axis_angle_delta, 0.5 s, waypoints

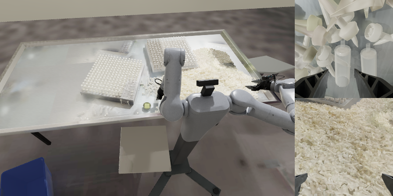R 255 -508 202, 71 38 -59, 48 -88 1, 82. L 344 199 26, 10 32 -94, -95 32 0, 29. Camera -447 395 1103, 59 -9 -80, -13 -99 1

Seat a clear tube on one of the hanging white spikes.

left position: 0.1 0.2 -1.0; rotation: -0.24 -0.77 0.59 0.2; gripper: 3.0
